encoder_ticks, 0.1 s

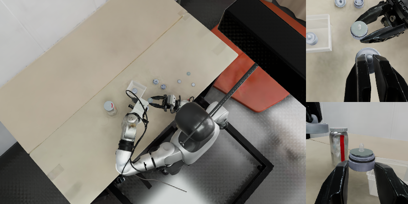R joints 4 -11 25 -6 8 -22 18, 264 0 91, 74 65 19, 66 -75 -1, 26. L joints -71 82 -49 -30 -75 49 -32, 247 58 143, 18 -68 -71, -96 -27 2, 8. Camera -24 255 1392, 21 -19 -96, -67 -74 0
2093,1920,2330,1981,2144,1795,2248,26,1243,2982,1492,1709,1191,2606,1688,8

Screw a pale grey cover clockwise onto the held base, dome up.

2115,1939,2345,1968,2109,1794,2214,0,1213,2930,1487,1728,1174,2649,1731,0
